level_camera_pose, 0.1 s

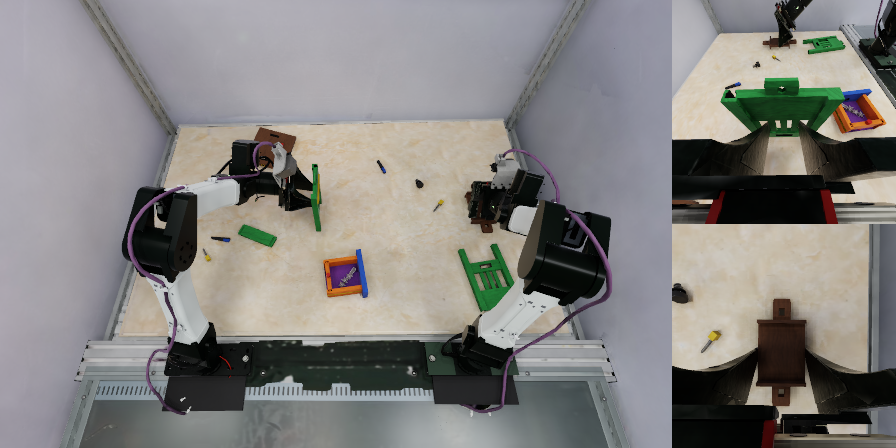R 397 835 516, -1 65 76, 100 1 0, 72. L -79 743 498, 98 17 0, 0 0 -100, 44. Camera 862, -2 88 48, 100 3 0
R599709379499565576600501500072 L480686374598517500500500400044

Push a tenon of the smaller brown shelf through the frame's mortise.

R599701379499564577600501500060 L480686374598517500500500400032
